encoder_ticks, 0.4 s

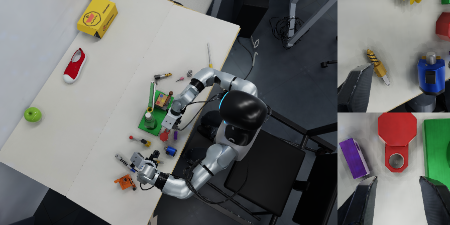R joints -83 -19 60 -1 50 71 23, 247 90 64, 1 50 -86, 100 -2 0, 36. L joints -52 82 -37 19 -63 82 -48, 241 263 71, 9 -48 -87, -9 -87 48, 66. Camera 156 274 1159, 11 -21 -97, -88 -47 0
1099,1833,2734,2031,2618,2854,2307,36,1457,2979,1625,2266,1326,2983,1503,66

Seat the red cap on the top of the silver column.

1099,1833,2734,2031,2618,2854,2307,36,1683,3018,1811,2264,1067,2872,1555,66
